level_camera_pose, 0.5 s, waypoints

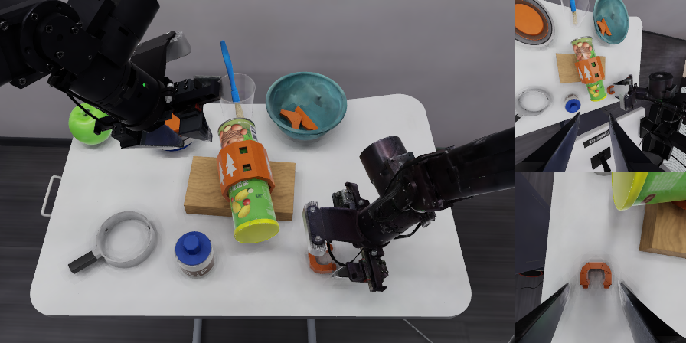R 117 673 266, -45 89 -5, -9 0 100, 71. L -90 454 335, 45 88 16, 89 -44 -8, 39. Camera 708, -1 85 53, 100 1 0
R529668317455589495491500600071 L478613334545588516589456492039

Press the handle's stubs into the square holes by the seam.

R527672317455589495491501600070 L478613334545588516589456492040
